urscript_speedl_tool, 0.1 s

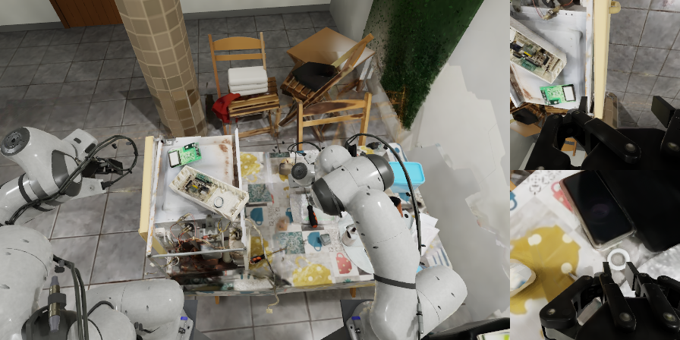R 282 1261 772, 36 86 35, 71 -1 -70, 28. L -481 794 524, 8 93 36, -98 14 -14, 89. Camera 1319, -1 83 56, 100 1 0

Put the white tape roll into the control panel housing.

speedl(in_tool([0.003, 0.000, 0.069, 0.00, 0.00, 0.00]), a=5) # right
rq_move(174) # right
speedl(in_tool([0.000, 0.000, 0.000, 0.00, 0.00, 0.00]), a=5) # left
rq_move(0) # left
